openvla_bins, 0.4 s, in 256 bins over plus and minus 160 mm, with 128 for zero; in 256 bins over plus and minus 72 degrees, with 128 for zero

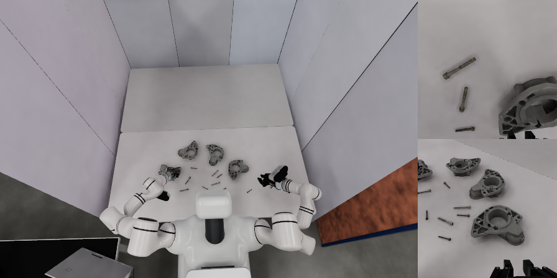R 286 214 1297, -48 -4 88, 72 -59 36, 20. L -203 191 1403, 18 -8 98, -94 -30 15, 19. Camera 1386, -1 -48 -88

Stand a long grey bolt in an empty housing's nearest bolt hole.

128 128 128 128 128 128 80 191 134 135 90 124 153 79
